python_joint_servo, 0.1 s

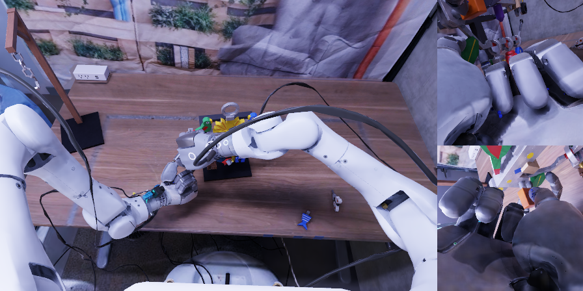R joints -7 -36 -52 -115 -85 57 13, 475 111 213, 70 17 -69, 16 -98 -7, 11, tips -45 -155 235, -43 -173 236, -19 -135 143, 4 -133 146, 21 -137 140. L joints -41 32 169 -111 168 -18 -62, 505 115 172, 56 -53 64, 11 -72 -69, 21, tips -78 151 215, -80 184 217, -35 141 113, -14 141 110, 7 145 107. Camera 30 10 881, 58 4 -81, 6 -100 0
right.servo_j([-0.125, -0.624, -0.914, -2.015, -1.484, 0.991, 0.232])
right.gripper.move(0.011)
right.move_thumb(-0.045, -0.155, 0.235)
right.move_index(-0.043, -0.173, 0.236)
right.move_middle(-0.019, -0.135, 0.143)
right.move_ring(0.004, -0.133, 0.146)
right.move_little(0.021, -0.137, 0.140)
left.servo_j([-0.716, 0.552, 2.952, -1.935, 2.931, -0.314, -1.076])
left.gripper.move(0.021)
left.move_thumb(-0.078, 0.151, 0.215)
left.move_index(-0.080, 0.184, 0.217)
left.move_middle(-0.035, 0.141, 0.113)
left.move_ring(-0.014, 0.141, 0.110)
left.move_little(0.007, 0.145, 0.107)

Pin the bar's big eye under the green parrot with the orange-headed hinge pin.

right.servo_j([-0.116, -0.616, -0.921, -1.994, -1.511, 0.989, 0.208])
right.gripper.move(0.000)
right.move_thumb(-0.045, -0.154, 0.236)
left.gripper.move(0.000)
left.move_index(-0.080, 0.185, 0.217)
left.move_ring(-0.014, 0.141, 0.109)
